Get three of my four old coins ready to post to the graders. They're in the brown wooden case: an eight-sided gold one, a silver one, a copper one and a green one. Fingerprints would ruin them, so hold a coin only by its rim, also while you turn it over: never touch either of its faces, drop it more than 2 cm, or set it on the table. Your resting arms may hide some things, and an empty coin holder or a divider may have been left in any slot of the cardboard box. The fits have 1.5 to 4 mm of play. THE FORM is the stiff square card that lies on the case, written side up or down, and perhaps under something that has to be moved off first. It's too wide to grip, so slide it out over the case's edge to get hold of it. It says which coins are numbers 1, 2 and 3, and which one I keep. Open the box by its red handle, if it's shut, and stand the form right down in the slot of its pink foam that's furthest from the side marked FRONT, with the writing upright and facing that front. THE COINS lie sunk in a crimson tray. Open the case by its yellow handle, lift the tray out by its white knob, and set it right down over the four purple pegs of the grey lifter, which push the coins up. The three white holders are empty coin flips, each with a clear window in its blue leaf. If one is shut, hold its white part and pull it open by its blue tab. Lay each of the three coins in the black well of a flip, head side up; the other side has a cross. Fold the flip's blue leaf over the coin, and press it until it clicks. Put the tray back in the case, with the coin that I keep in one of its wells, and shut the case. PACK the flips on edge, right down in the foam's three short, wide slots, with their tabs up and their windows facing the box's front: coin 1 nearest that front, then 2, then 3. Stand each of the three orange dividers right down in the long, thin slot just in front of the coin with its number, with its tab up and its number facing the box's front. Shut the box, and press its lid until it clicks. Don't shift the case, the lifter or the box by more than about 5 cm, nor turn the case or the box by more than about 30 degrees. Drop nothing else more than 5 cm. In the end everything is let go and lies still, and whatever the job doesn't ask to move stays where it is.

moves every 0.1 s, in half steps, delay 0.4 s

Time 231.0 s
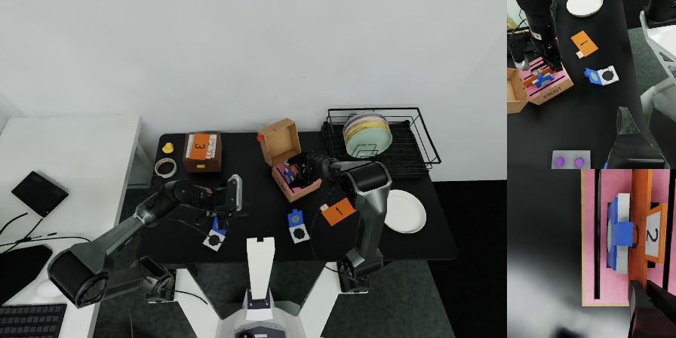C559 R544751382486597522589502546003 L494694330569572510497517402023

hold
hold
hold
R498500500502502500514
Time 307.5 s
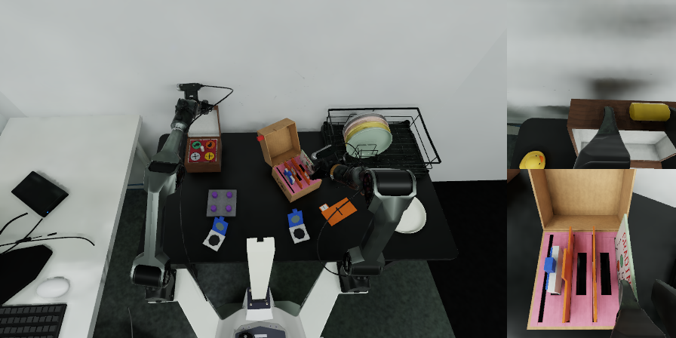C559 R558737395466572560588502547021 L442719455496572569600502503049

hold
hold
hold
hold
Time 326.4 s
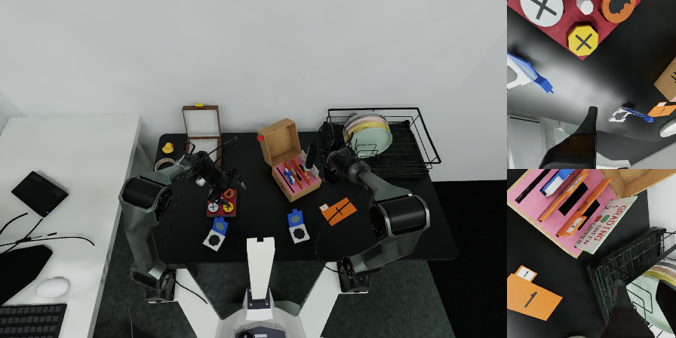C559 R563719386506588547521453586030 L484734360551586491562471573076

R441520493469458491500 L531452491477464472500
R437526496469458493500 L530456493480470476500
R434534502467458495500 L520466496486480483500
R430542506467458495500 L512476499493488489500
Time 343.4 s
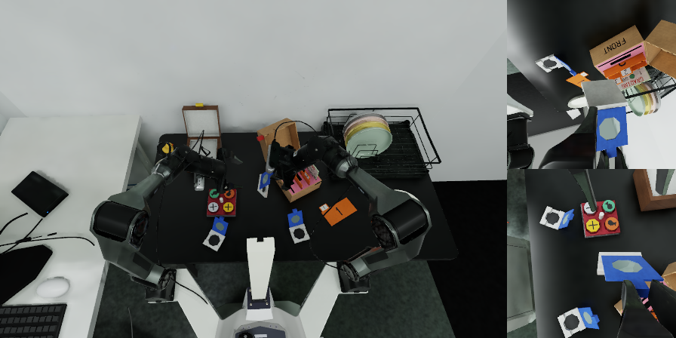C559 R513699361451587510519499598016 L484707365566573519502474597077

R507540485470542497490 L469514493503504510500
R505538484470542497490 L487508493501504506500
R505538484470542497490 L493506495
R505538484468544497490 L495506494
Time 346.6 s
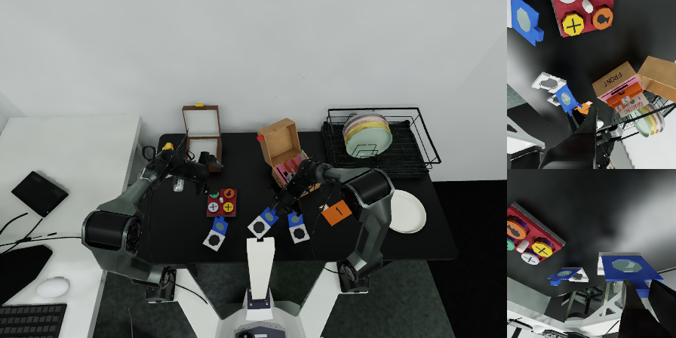C559 R517741347451585479564519426016 L470711365556580522508468594077

R505534489486516499490
R503530492490508501490
R503520490494504501490
R505516489494504501490
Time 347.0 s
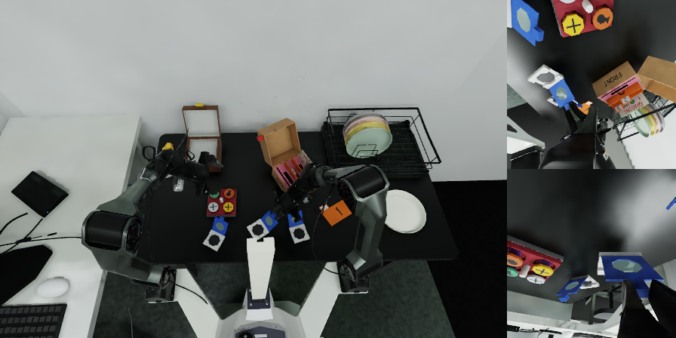C559 R518747346448583479547507412016 L470711365556580522508468594077

R505516489
R505520489
R505518489
R505514489
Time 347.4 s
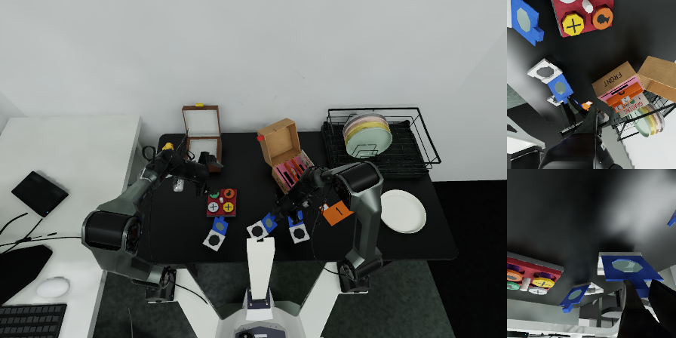C559 R518751346448583479545505411016 L470711365556580522508468594077

R505512489
R505510489
R507508489
R507508489
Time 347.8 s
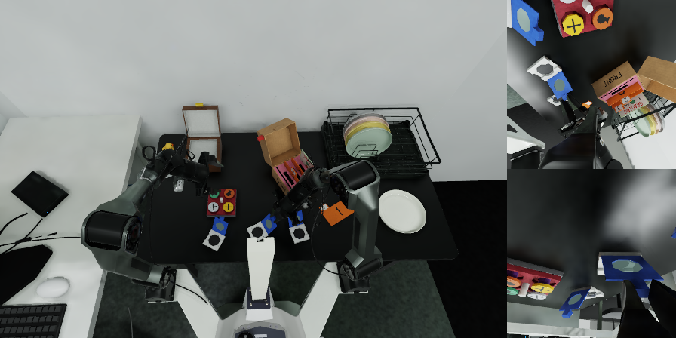C559 R518753346448583478545505411016 L470711365556580522508468594077

R507508489
R507508489496502498515
R507508489496500498515
R507508489496500498512
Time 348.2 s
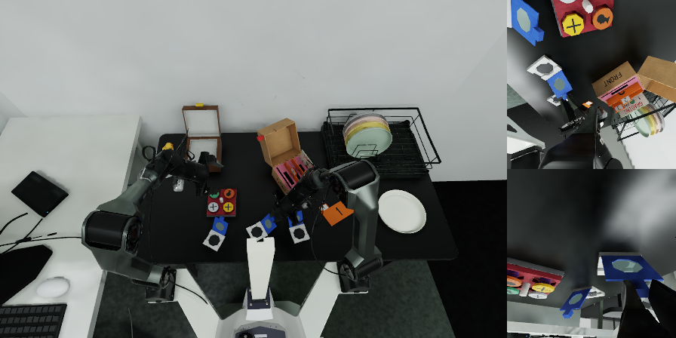C559 R517754346447582479544505410016 L470711365556580522508468594077

R503502494
hold
hold
R498496498
R498496498
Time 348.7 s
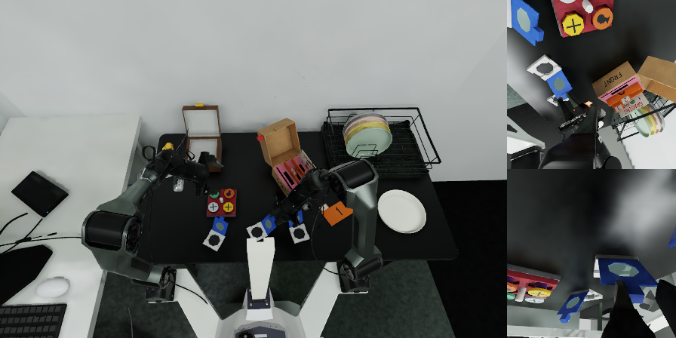C559 R518755345448582477544503410029 L470711365556580522508468594077

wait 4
R506484503 L498512502501508506500
R517472509 L497526506501514512500
R523462512 L491546511500524520473
R527460514 L488556517500532524473
R519472510 L488562517503536528485
R511484509 L488564517503538528500
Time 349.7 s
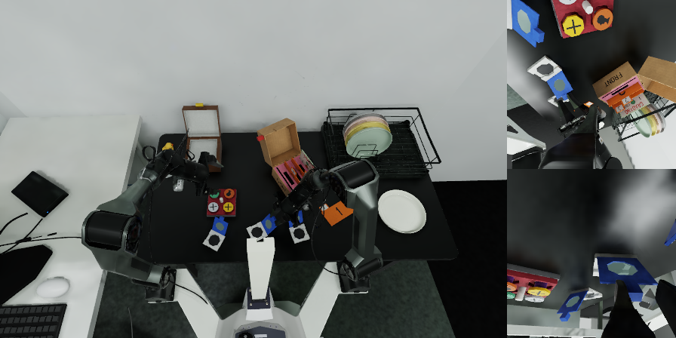C559 R519753345447582477543503410029 L470713365555581521511468594077

R503494508 L488564517503538530500
R501496508 L488564521505538530500
R501496510 L486564523505538530500
R501496510 L486564523505538530500
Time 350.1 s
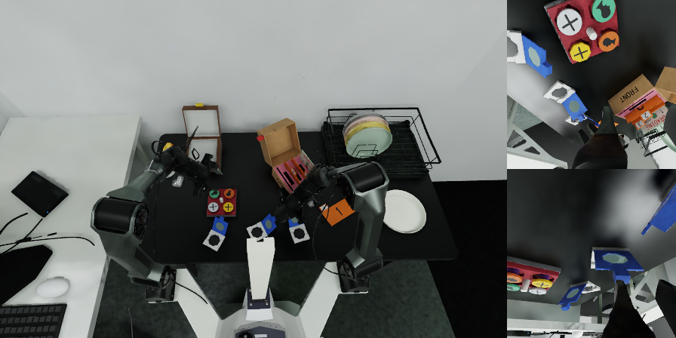C559 R523749345447582476544502410029 L467722367545588511532472590051

R501496508 L486564525507538530500
R500498504 L486564527507538530500
L486564527507538530500
L486560527507536528500
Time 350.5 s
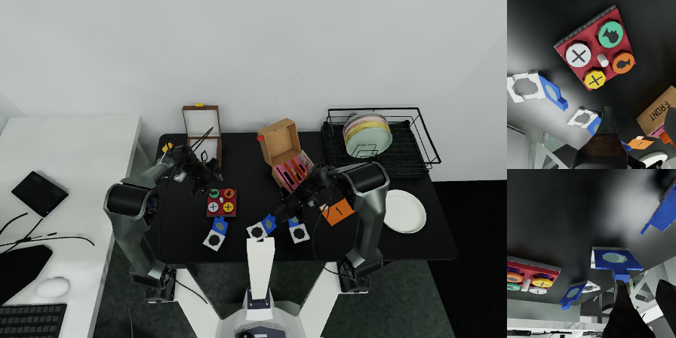C559 R523748346447582477544502410029 L464733369532595502555480581051

L492542523506526520500
L494534521505522516500
L496532520505520514500
L498532520505518514500
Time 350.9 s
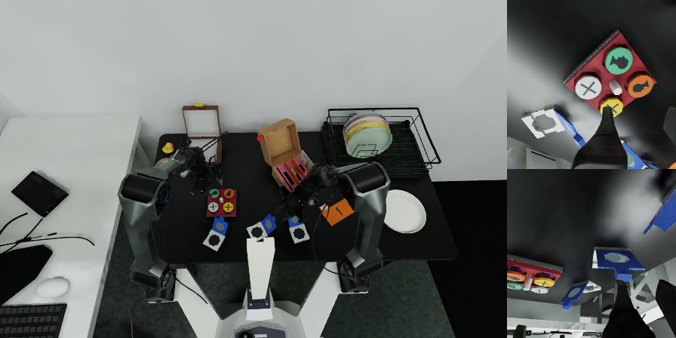C559 R523748346448582477544503410029 L461744371516599498573489568051

L498528518505516512500
L501518516505512508500
L503514516505510508500
L503516516505510508500
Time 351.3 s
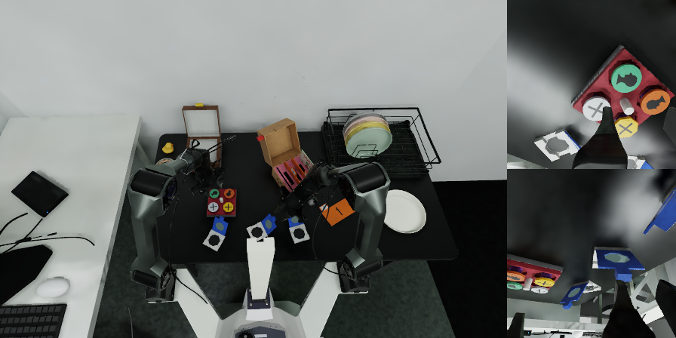C559 R523748346448582477544503410029 L459749373508600497581496559051

L503518516505510508500
L501518514505510508500
L503516514505508506500
L505510514504506504500
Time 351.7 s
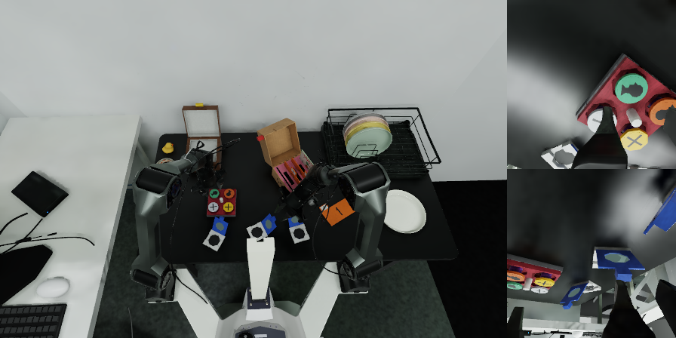C559 R523748346448582477544503410029 L458752374503600497585499553051

L507506511
L507502511
L507502509
L509502509
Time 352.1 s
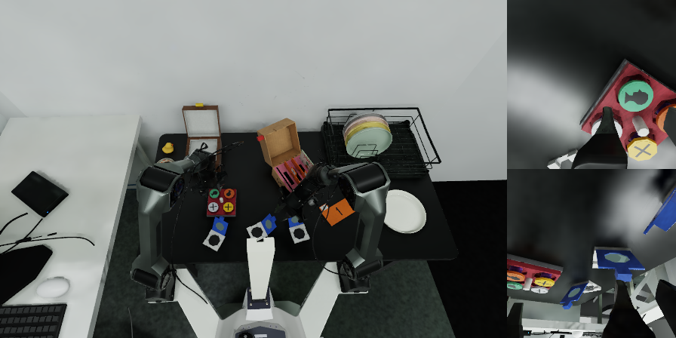C559 R523748346448582477544503410029 L457754374499600497587503549051

L509502509
L507502509
L503502506
hold
hold
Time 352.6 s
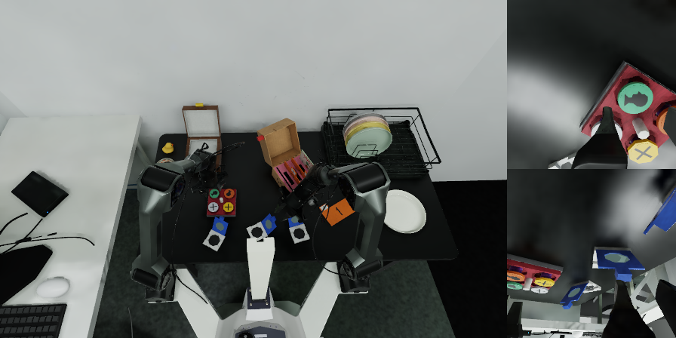C559 R523748346448582477544503410029 L458755375499600498588502548051

hold
hold
L500508500
L502516500
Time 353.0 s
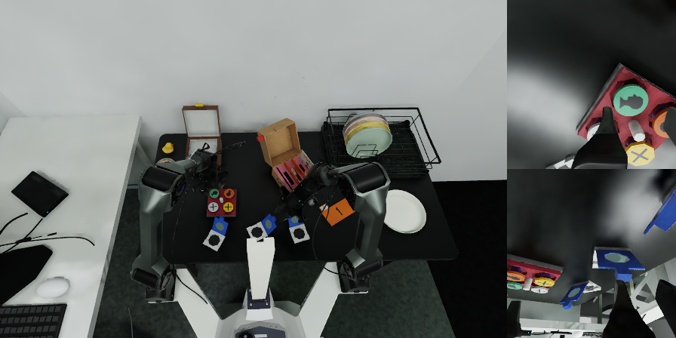C559 R523748346448582477544503410029 L458755376499600499587502548051

L502524498
L502524498
L500522496500498498500
L499518494
L499518494
L497520492
L497518492
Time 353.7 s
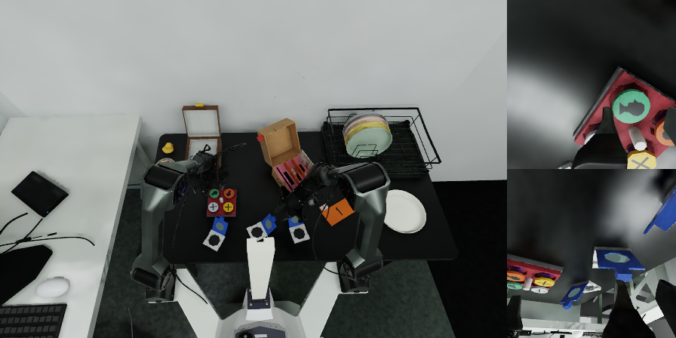C559 R523748346448582477544503410029 L459758377499600500587501548051

L497514492
L497512492
L497508492
L497506492
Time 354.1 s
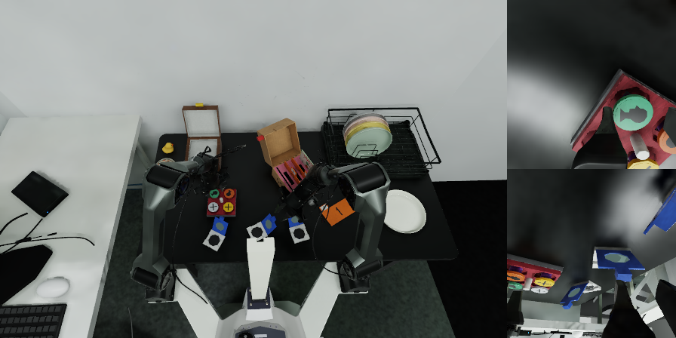C559 R523748346448582477544503410029 L459761377499600500587501548051

L497504490498498500495
L497504492498500500495
L497504492498498500490
L497502494498500500490
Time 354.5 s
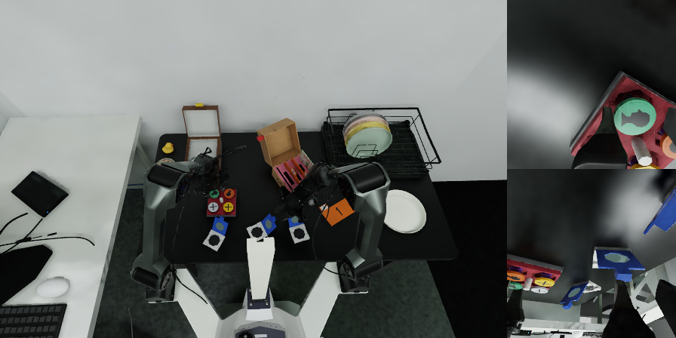C559 R523748346448582477544503410029 L459762377499600500587501548051

L498502496498500500490
L500502496498500500490
L500500498498500500490
L500500498498500500495
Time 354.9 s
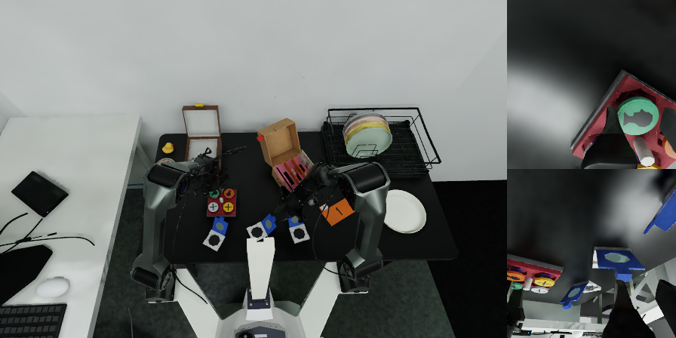C559 R523748346448582477544503410029 L459762376499600500587501549039

L500500498500500500495
L500500500500500500495
L500500500500500500505
hold
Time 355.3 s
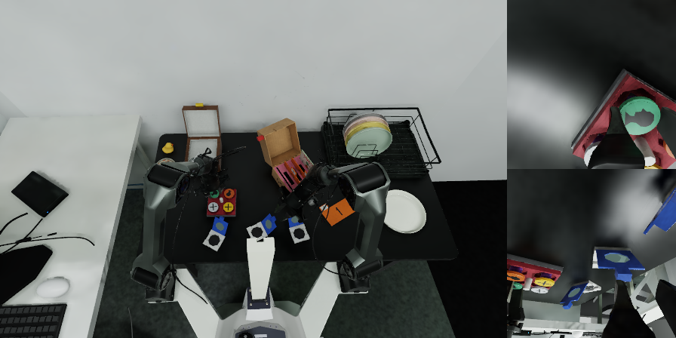C559 R523748346448582477544503410029 L459762376499600500587501549038

hold
L500488500
L500474500
L500464500
L500454502
L482444502500506498500
L462436501500514498500
L447430491500528500500
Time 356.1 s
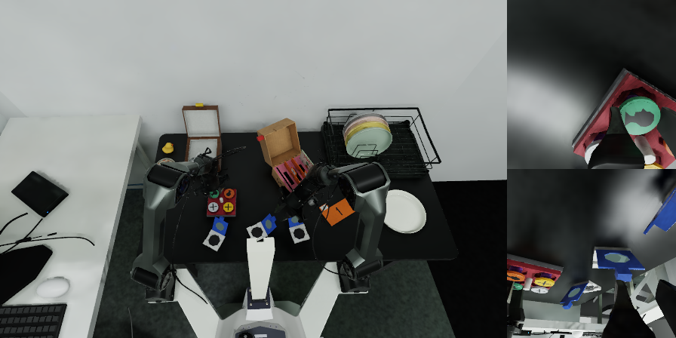C559 R523748346448582477544503410029 L458761376499600499587501549038

L438430476498536500500
L450446454496544500500
L465460443494548501500
L482480435494548501500
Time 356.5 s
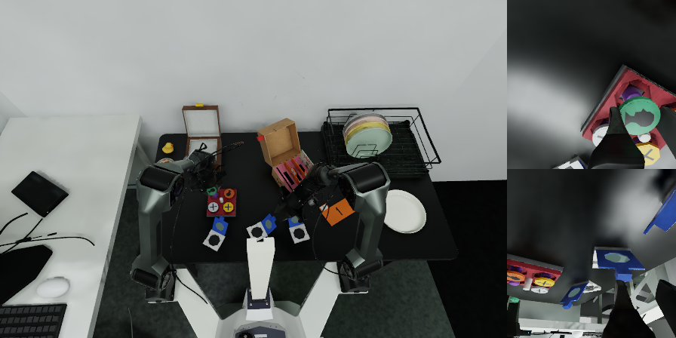C559 R523748346448582477544503410029 L454752375500600499590501543038

L494490430494550501500
L499496428496550500500
L506500429498550500500
L512506431500550500500
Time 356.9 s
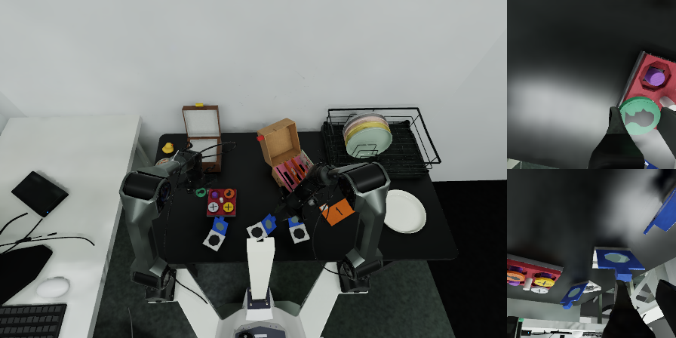C559 R523748346448582477544503410029 L447746367499600495598502520038

L514510430500550500500
L522520432500546500500
L528528435500542498500
L529526449502534498500
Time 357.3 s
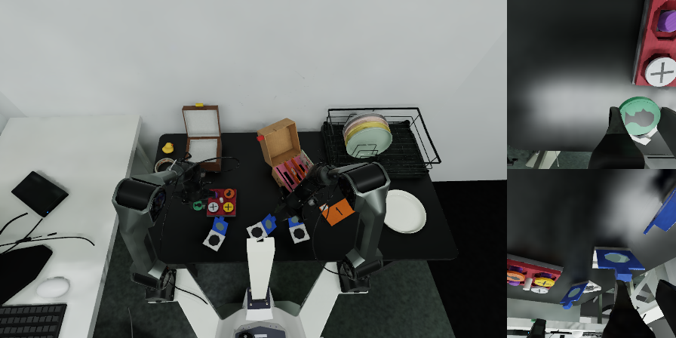C559 R523748346448582477544503410029 L447747353497599490600503493038

L534532455502528498500
L538536458502524498500
L539538460502520498500
L529532469500514500500
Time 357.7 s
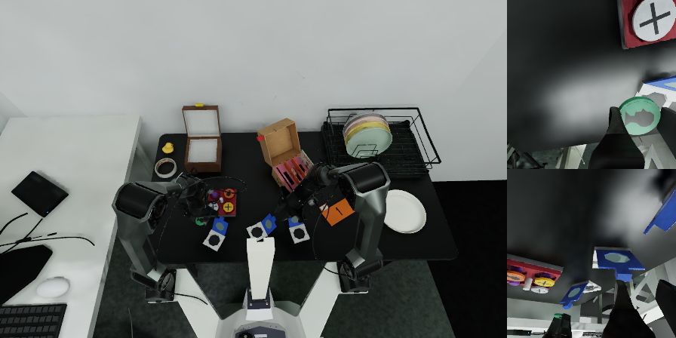C559 R523748346448582477544503410029 L451751341494599488595502470038

L524528476500510500500
L518528482502506500500
L517526484502504498500
L515522487502504498500
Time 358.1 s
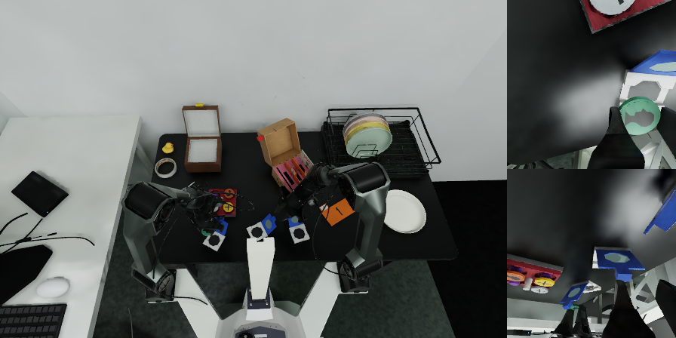C559 R523748346448582477544503410029 L456757334494599489591501458038

L513518489
L511516491
L508516495
L506516497
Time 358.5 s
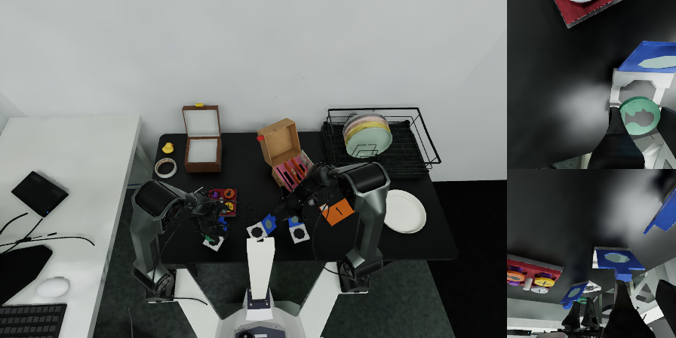C559 R523748346448582477544503410029 L459761331493599489589501455038

L504518498500502500500
L504514498
L502508500
hold
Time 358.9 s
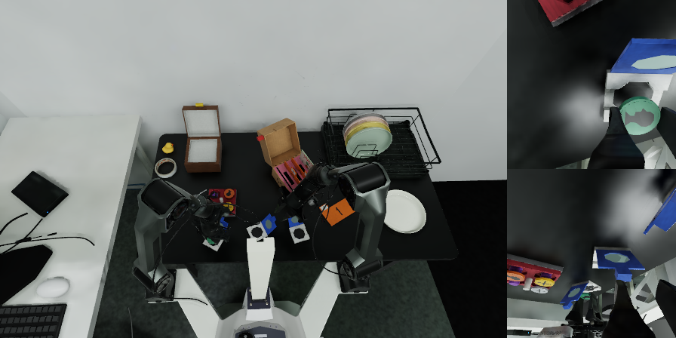C559 R523748346448582477544503410029 L460764330493599489589501454038

hold
hold
hold
L502502502
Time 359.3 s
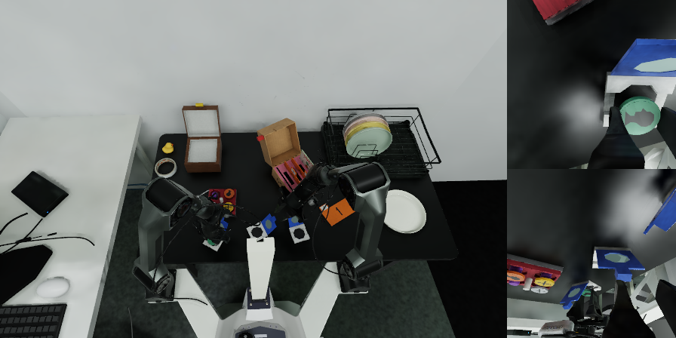C559 R523748346448582477544503410029 L460765329493599488589501454038

L502504504502502500500
L502508504
L502512504
L502512504
L502510504
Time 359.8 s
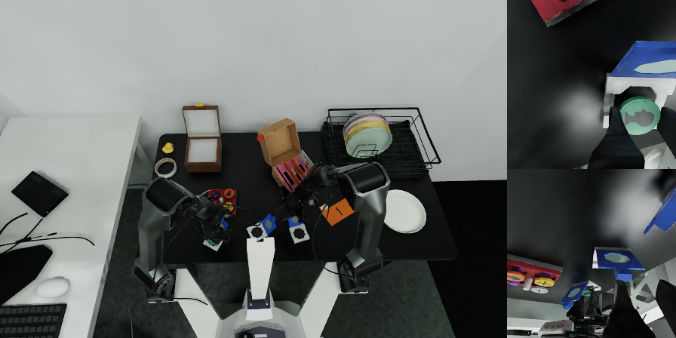C559 R523748346448582477544503410029 L460766329493599489589501454038

L502504504
L503502506
L502500504
L502500504
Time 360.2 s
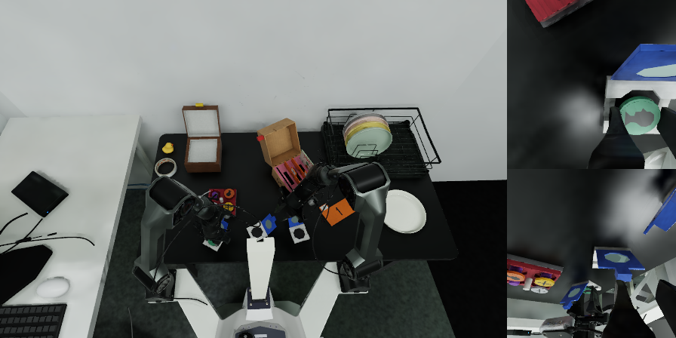C559 R523748346448582477544503410029 L460767329493599489589501454038

L502500504
L502500504
L502500504
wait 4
L500500504
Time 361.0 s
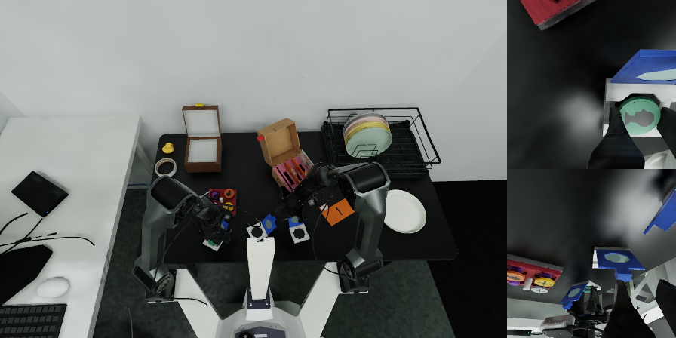C559 R523748346448582477544503410029 L460768330493599489588501453038

L501500506
L503500508
L501500510
L501502508
L499504506
L498504502
hold
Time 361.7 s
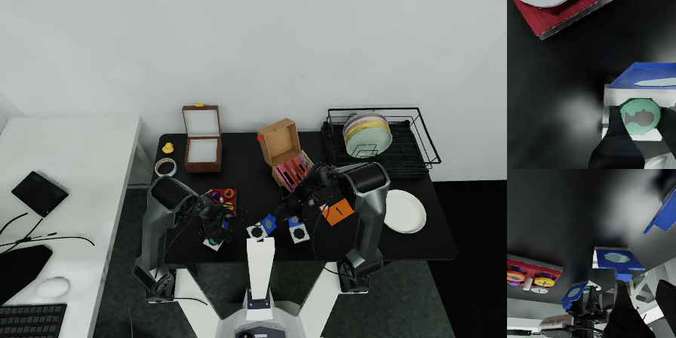C559 R523748346448582477544503410029 L462768331494599490588501453038

hold
L496500500
L496500500
hold
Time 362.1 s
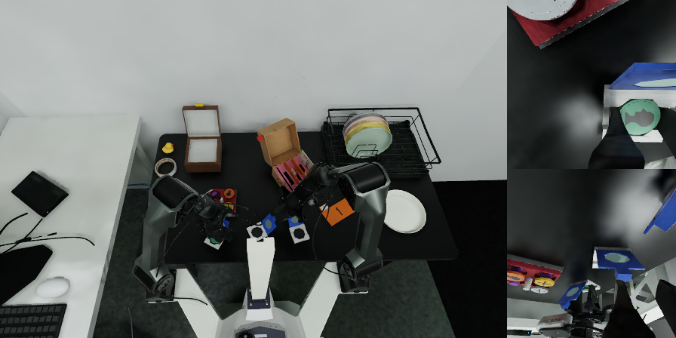C559 R523748346448582477544503410029 L462768332494599490588501453038

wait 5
L498500498500500500514
L498500498500500500512
L500500498500500500507
hold
hold
hold
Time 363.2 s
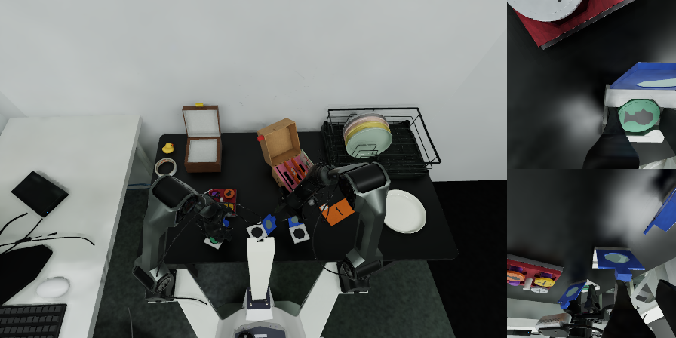C559 R523748346448582477544503410029 L462768332494599490589501454049

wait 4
L500480502
L503460506
L505422512
L507396515
L512372523500500500495
L513358527498498502495
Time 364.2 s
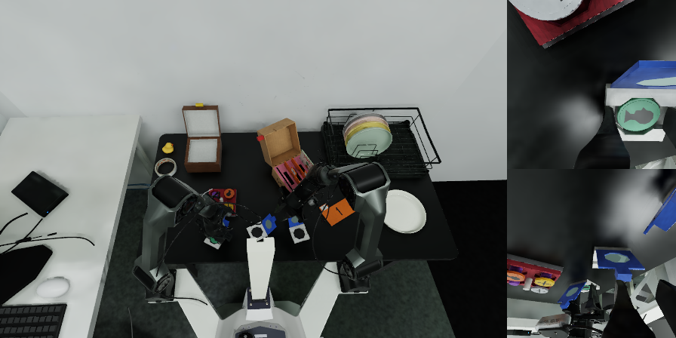C559 R523748346448582477544503410029 L462766332494599490589501453049

L513356533498498502490
L513356537496498502492
L518400547
L523440556494500503500
